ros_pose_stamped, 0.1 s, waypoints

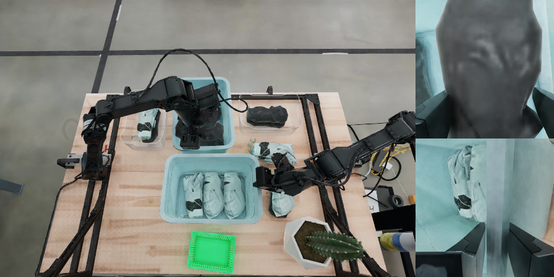R -88 -149 174, 3 68 -73, -2 -73 -68, 16. L 99 48 212, 2 -22 -98, -99 10 -5, 62. Camera -260 7 934, 41 1 -91, 0 -100 -1
right_pose: {position: {x: -0.0875, y: -0.1488, z: 0.1739}, orientation: {x: -0.930, y: 0.013, z: -0.010, w: 0.367}}
right_gripper: {position: 0.0157}
left_pose: {position: {x: 0.0987, y: 0.0477, z: 0.2118}, orientation: {x: 0.663, y: -0.740, z: 0.090, w: 0.064}}
left_gripper: {position: 0.0622}

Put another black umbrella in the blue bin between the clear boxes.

right_pose: {position: {x: -0.0875, y: -0.1488, z: 0.1739}, orientation: {x: -0.931, y: 0.011, z: -0.015, w: 0.366}}
right_gripper: {position: 0.0000}
left_pose: {position: {x: 0.1137, y: 0.0377, z: 0.1968}, orientation: {x: 0.652, y: -0.748, z: 0.099, w: 0.066}}
left_gripper: {position: 0.0215}
